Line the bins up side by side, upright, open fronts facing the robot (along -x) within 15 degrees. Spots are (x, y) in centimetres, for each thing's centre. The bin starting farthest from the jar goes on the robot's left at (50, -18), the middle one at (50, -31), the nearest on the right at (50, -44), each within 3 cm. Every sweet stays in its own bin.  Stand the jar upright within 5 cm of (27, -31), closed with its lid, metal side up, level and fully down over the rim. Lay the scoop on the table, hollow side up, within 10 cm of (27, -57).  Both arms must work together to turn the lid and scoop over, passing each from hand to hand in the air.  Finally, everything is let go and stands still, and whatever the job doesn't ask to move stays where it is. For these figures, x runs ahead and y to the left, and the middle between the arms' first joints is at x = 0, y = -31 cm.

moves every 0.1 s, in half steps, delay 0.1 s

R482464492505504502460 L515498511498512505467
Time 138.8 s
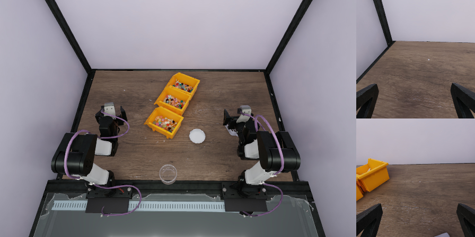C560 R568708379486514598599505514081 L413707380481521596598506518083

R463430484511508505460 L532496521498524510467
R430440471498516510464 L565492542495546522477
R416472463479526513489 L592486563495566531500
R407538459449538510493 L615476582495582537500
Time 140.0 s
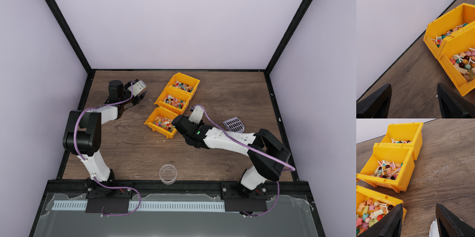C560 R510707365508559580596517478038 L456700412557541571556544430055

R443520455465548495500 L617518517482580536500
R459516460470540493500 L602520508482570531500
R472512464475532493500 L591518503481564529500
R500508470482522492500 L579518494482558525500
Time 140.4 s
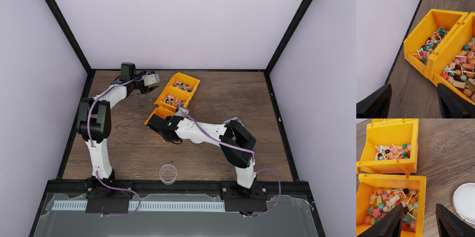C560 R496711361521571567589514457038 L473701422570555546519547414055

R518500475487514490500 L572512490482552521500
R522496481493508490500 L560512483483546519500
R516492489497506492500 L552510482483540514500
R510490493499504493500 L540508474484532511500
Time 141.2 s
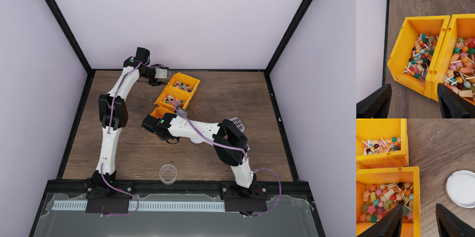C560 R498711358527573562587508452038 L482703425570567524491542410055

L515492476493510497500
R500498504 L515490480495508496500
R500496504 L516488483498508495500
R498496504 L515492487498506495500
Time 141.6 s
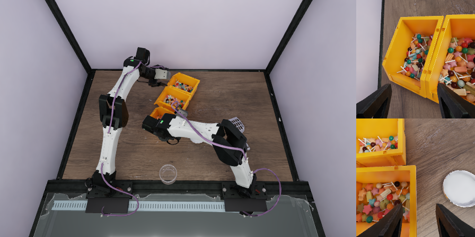C560 R498711358528573562587507452038 L483703423571567521489541409055

R498496504 L511494490497504497500
R500496504 L505496493
R498496504 L501496498
R498496504 L498494504
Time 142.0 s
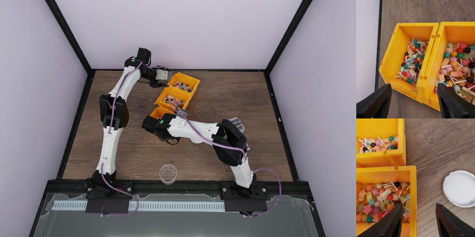C560 R498711358528573562587507452038 L485703422572567519488539409055

R498498504 L498494505
L498496505
hold
L497504501
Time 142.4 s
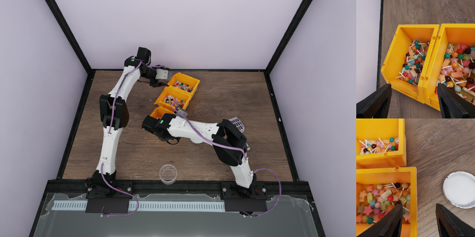C560 R498711359528572563587507452038 L485701422572566519488540409055

L497504501
L497504501
L497504501
L497504501
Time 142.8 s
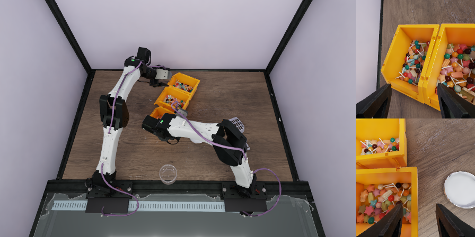C560 R498711359528572563587508452038 L485701422572566519488540409055

L499504502
L499504502
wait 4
R500516504
R498532510
R499562522500498500500
R504588530
R511590534
R517578540
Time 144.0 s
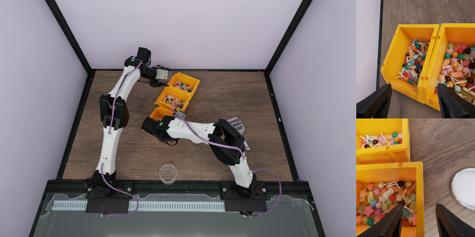C560 R496720361527572564588509453038 L485702422572567519488540409055

R513546530
R510524517
R506514507
R510514502
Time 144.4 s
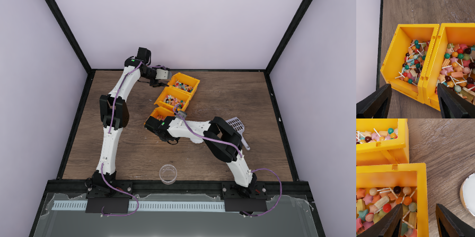C560 R497724365526572564588510453038 L485702422572567519488540409055

R513516499495498496461
R514516498495498496461
R514514498495500496479
R512512499496500498491
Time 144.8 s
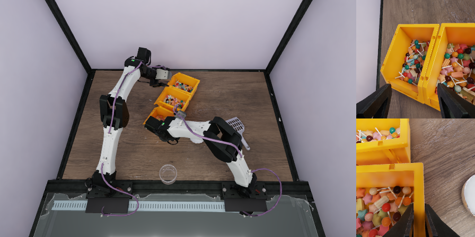C560 R497724365526572565588510454010 L485702422572567519488540409055

R512512499496502498491
R512512497496502498491
R514474493499502502491 L510508498508506508500
R513436490499502506491 L522516495515512515500
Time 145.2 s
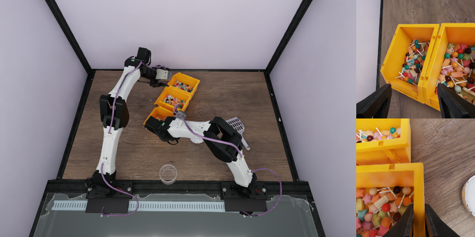C560 R497724365526572565589510455010 L485702422572567519488540409055

R522384479502502510491 L541528492527522527500
R528330471505502513491 L560538487536530538500
R546282461510500522491 L564562489534530537500
R558258453514498528491 L554580498534526532500
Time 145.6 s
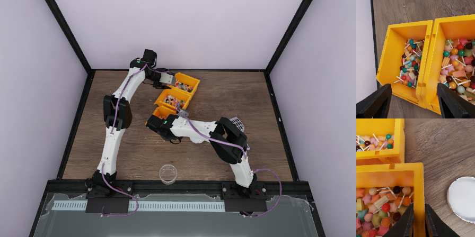C560 R502711362527572564589507454010 L492708420565574519471547416055

R578296471515476524491 L531590509523516521500
R595348494513454515491 L513602515516508514500
R592434525507432499491 L504586521512502508500
R576494556503420488491 L503572519510500502500
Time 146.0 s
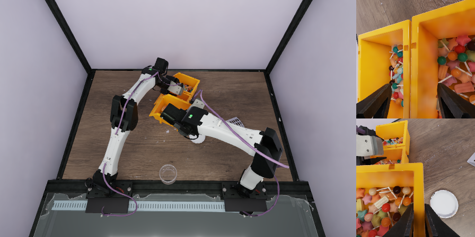C560 R519687358513570570593516466010 L497723419559578519460549422055

R540528577500406489491 L504540515508500501500
R515540585497396492491 L503516512507500499500
R502522593501390503491 L495496496498492504488
R496496597510386513491 L486486483490486507488
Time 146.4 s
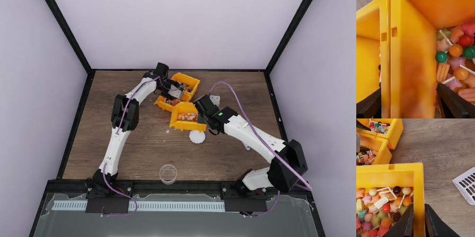C560 R536700368499579561600502498010 L498727421559578522461552424051

R489482603515384520491 L479486464477478512489
R487488604517382521491 L471486448467474516494
R481496607517380521491 L466486433457470518493
R474484618520380524491 L466486424452468518495
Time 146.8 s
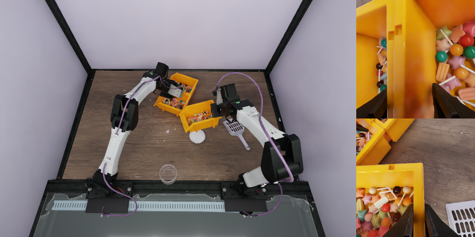C560 R545708382473583549592508538010 L496727419555581522467545417041

R472476621525382527491 L466484415448466518491
R476480612521386527491 L465480410444464517493
R479486587517396525491 L467478407443464516492
R481488568511406525491 L471476408443466514495
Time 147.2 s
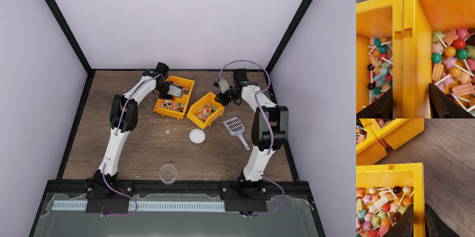C560 R549713404450580533565509575010 L492726412548587513478526406032

R476482535507424525491 L473474409446468513500
R472472514505440524491 L475472412449470512500
R467462490502460525491 L484470432464478508471
R465452480500476524491 L490464449476486505471
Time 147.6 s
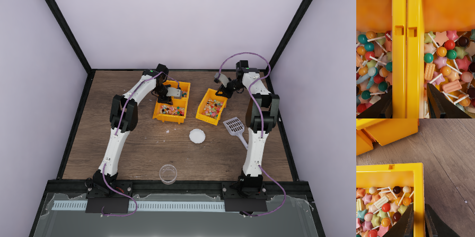C560 R550718412442579518539508592010 L489727403543590499491503400023

R466450483500486524491 L497464463486492502478
R469450491502492525491 L498466471490496502479
R469448497503494523491 L500466476493496501479
R470448500505496524491 L498426479496486498490
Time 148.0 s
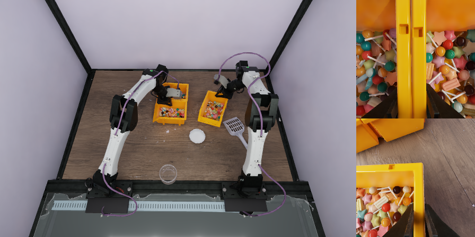C560 R549717410440578515535510593010 L488727402542591497493500400022

R471454500503498523491 L499388487502478496490
R477464498502498521491 L494380499504456495490
R481470498502498516491 L494382519512440492490
R487476501501498512491 L493410536515426491490
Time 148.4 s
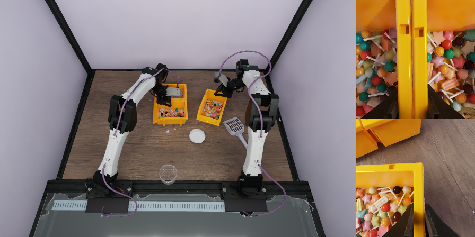C560 R547714410435575514534512593010 L486720398539592498508494400022

R491484500501500507491 L495444546515420491490
R496492500 L497470556515416491490
L499484561514414493490
L499480565516412494490
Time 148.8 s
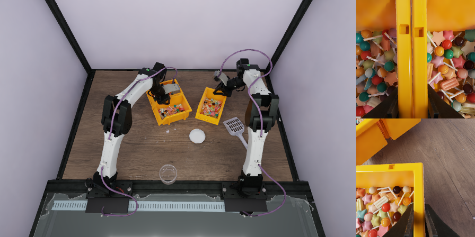C560 R546712410432572514533512594010 L483720399533594509544493411022

L500466570520412494490
L499456572525412493490
L495452570527412494490
L490448568527410494490
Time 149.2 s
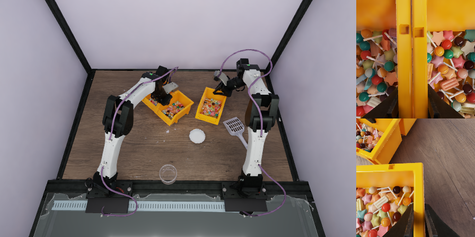C560 R546712410432572514533512594010 L482724403523595520575496435022

L488446567527410494490
L487446569527408494490
L488446571526408496490
L491448570526418496490
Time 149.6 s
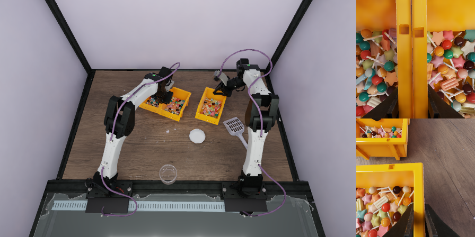C560 R546712410432572514533513593010 L479722406511595529595499469022

L490460566524428500490
L486478546517450501490
L486484536514468502490
L491480531516482503490
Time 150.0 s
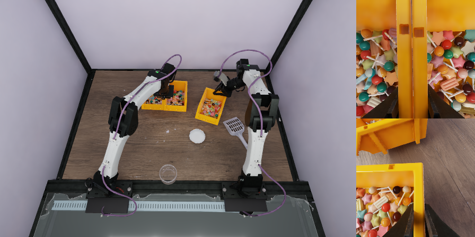C560 R546712410432572514533513593010 L479720410502594533600499496022

L495474535519490502490
L498472539519494502490
L501472538519496502490
L502472536519496502490
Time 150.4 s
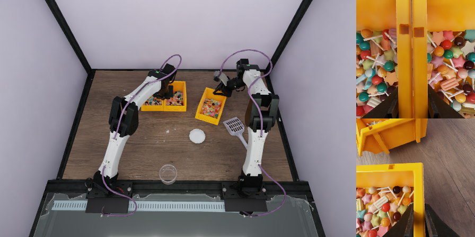C560 R546712410432572514533513593010 L478719411500594535600501500022

L502478529515498500490
L504488521512498499490
L503494512507500499490
L503496508
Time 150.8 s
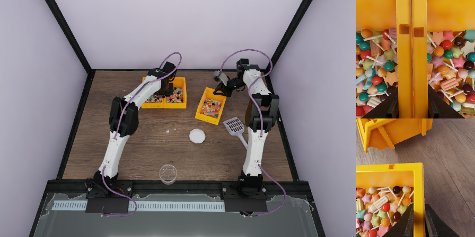C560 R546712410432572514533513593010 L478717414499591540600501501022

L503498503
hold
hold
hold
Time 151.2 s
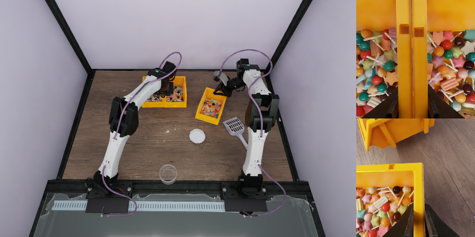C560 R546712410433572514534513593010 L478717414499591541600501501022

R493542506491496500491 L501506487
R485584513484492502491 L503512479503500499490
R475602526482486501491 L502538477
R467616536479482502491 L498552475500500500490
R459584534491480500491 L499518488
R451540531502478501491 L500490500506500496490
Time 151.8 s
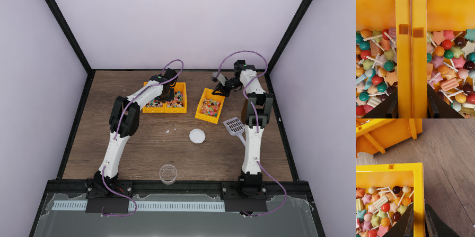C560 R545724418432573510530516594010 L479726412499591540600501501022

R456506520511482500491 L494486493
R462504516513486499491 L493484490
R477520498504490500491 L493484490500500500522
R486522498503494499491 L493484490500500500522
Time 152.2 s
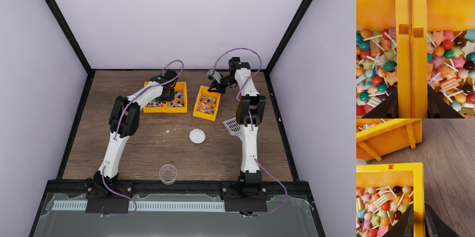C560 R540723421432572510525510596010 L479727412499591541600501501022

R487514499503494499491 L493486490500500500521
R488508501503494499491 L493498486
R488502501503494499491 L491522481489502504500
R488502501503494499491 L491538481487502505500
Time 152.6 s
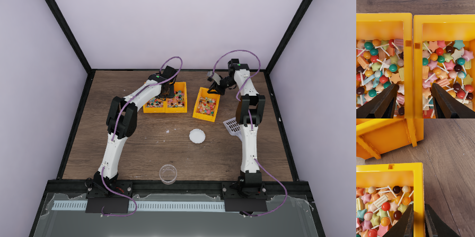C560 R540724421432572510525510596010 L479720413501589546600499501042

R488504501 L492536483489502506500
R473506508509496491527 L496482481496500500500
R460506515516498483527 L499430478502500496500
R449518532527498473533 L500378445504506495500
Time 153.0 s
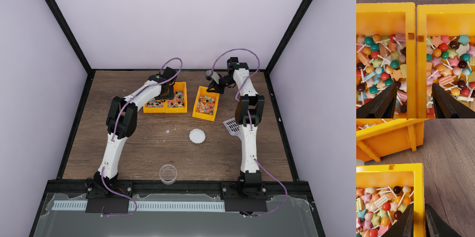C560 R537723422433573510522506597035 L478721411499590543600500501042

R446522548538498464511 L501330415508510492500
R454508574555494461517 L503356370503522497500
R467500590566492459511 L502412337495530502500
R473492600572492460511 L499490316480536511500
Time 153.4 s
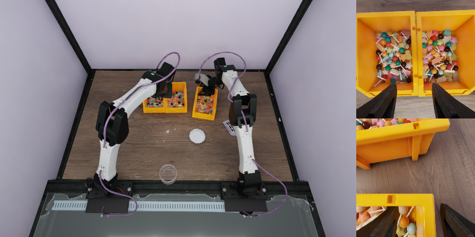C560 R526727426443580519514487598055 L477699395504588547600498494042

R473482604577490460500 L499540316471540516500
R474472598575490465500 L503548322469542517500
R475466592570492470500 L501540321471542516500
R491470570553496480500 L503524320473542512500
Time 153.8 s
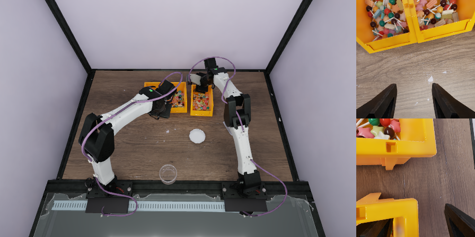C560 R519728436453580538502458591059 L477706367502595532597507475042

R506470555539500487500 L501520316474542510500
R515404531536504494500 L497522315471540511500
R515340511538506499500 L493526313469540515500
R519302471531514503476 L491530319468536518500
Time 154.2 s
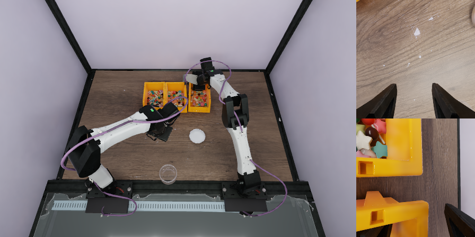C560 R518721437456577546498448585055 L477710336502598520586509449042

R518278445528522506476 L488530324468532518500
R524346408502542505484 L485526357470522517500
R525432384478562505500 L483522385475514517500
R532518370452578505500 L486512433482502512500
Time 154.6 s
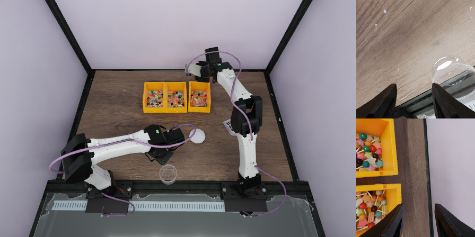C560 R519691426458570557509441580036 L477714316496599510576509435042

R541570363437588503500 L488508462488496508500
R550580363436594502500 L489504480491494505500
R556570359438598501500 L489504484491496505500
R556564354445600502500 L491504485491496505500
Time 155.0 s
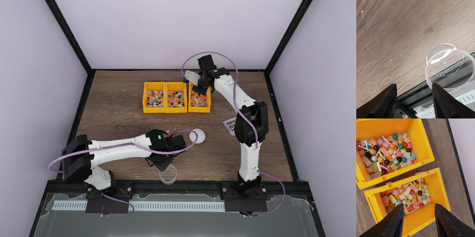C560 R521701404475587543539469587036 L477714314495600508576509435042

R554562353447600501500 L493502486492496503500
R551574350448600499500 L494502489494498504500
R549584351449598497500 L494502493
R547588355450596495500 L495502496
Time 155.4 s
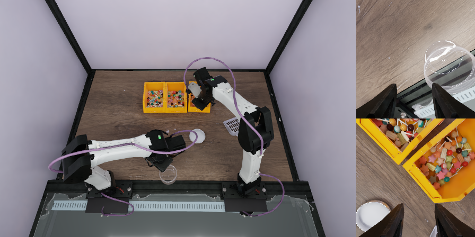C560 R525710381488596525572491569036 L476714312494600505577508436042

R545586358452592494500
R538572385461580494500
R531562406468566494500
R521540444480544496500
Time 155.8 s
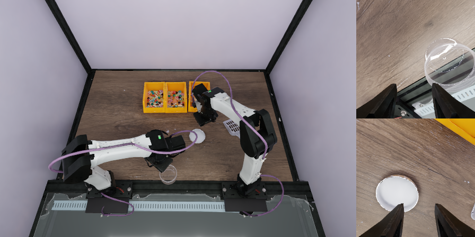C560 R530721362497600505593501537036 L476714312494600505576508436042

R514524469488528497500
R511512485495516496500
R511510490497510497500
R511510490498508495500
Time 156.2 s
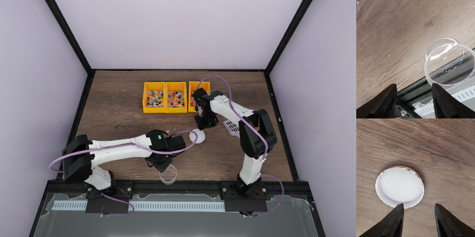C560 R530722360497600502595502530036 L476715312493600505576508436042

R511510490498506495500
R512508492498504495500
R509506495
R504502500
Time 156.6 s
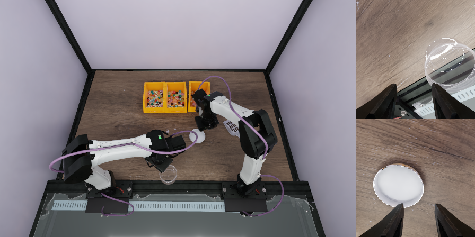C560 R531724359498600501596502528036 L476715312493600505576508436042

R504500500
R504500502
R504500502
R504500502
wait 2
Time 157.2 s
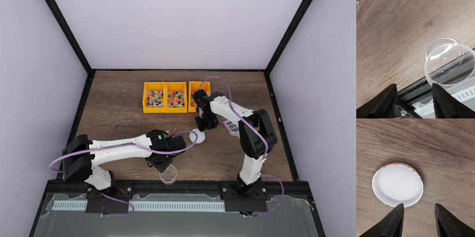C560 R532724359498600501596501528036 L476715312493600505576508436042

hold
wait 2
R503516499 L510516493
R506532496 L515530487
R508556497 L515550487
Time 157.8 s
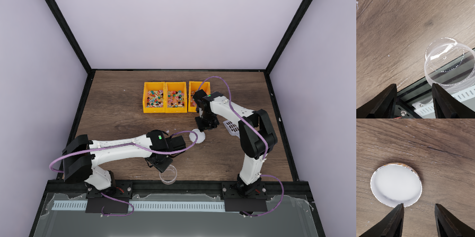C560 R532725358500600500596500528036 L477716311493600505575509435042

R505572504 L513564490
R501570513 L510562498502494496500
R495566517505500502500 L513558501502494495500
R494550519 L514536504503494493500
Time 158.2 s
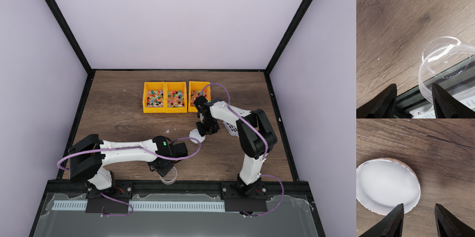C560 R533733356499600500596500528036 L476725310490599504575510435042

R495536517 L514520504503496493500
R496524514 L511508505502496495500
R498520510 L505504502
R499520506498500499464 L502504501501496498460
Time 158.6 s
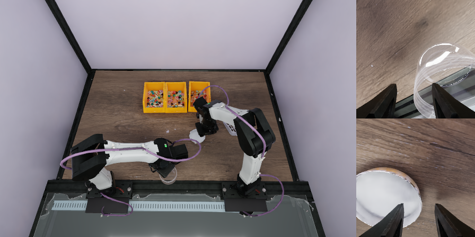C560 R533735357499600502596501528036 L478727310492600505576509435042

R502518505498500499464 L500504500501496498460
R501512503498498499480 L500504500501498498474
R502508501
R503506499
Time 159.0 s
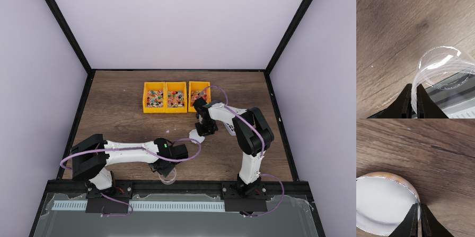C560 R533737358499600502596501528003 L478727310492600505576509436005

R503506499
R510478502501500503497 L500486504
R515450506505500504497 L501468512
R528418506506502507497 L505448542
R537388505506502511497 L515430570
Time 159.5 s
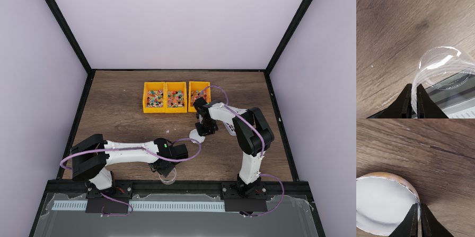C560 R535734358499600502596500528003 L479725312493600505577509437005

R527382503506504520497 L522436608
R511392500503504528497 L520460627
R495420491498504534497 L511486632498508505497
R482438486494504539497 L512494635498510505497
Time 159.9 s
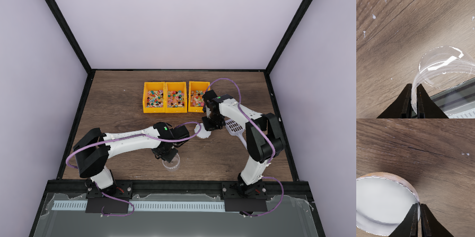C560 R539723359491600504597508524003 L482720331494600505580508440005

R473446488495504541497 L517490639499512502497
R465444491498506545497 L521484641500512500497
R462444492499506548497 L518486637500512500497
R460444491500506548497 L514488631500512500497
